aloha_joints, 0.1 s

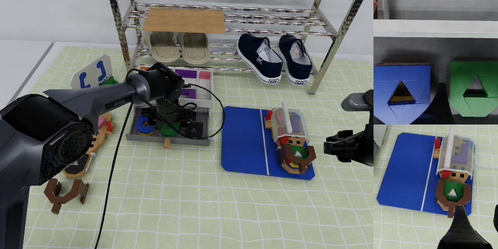R joints 4 54 -42 1 39 -1, 270 -278 204, 65 6 -76, 9 -100 0, 31. L joints -33 125 -97 11 53 -37, 429 77 34, 25 1 -97, -1 -100 -1, 61. Camera -20 18 579, 64 1 -77, 5 -100 2
[-0.571, 2.180, -1.687, 0.191, 0.933, -0.641, 0.61, 0.072, 0.949, -0.725, 0.022, 0.683, -0.015, 0.31]

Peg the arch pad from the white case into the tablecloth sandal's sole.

[-0.555, 2.105, -1.738, 0.166, 1.002, -0.647, 0.62, 0.072, 0.949, -0.725, 0.022, 0.683, -0.015, 0.32]
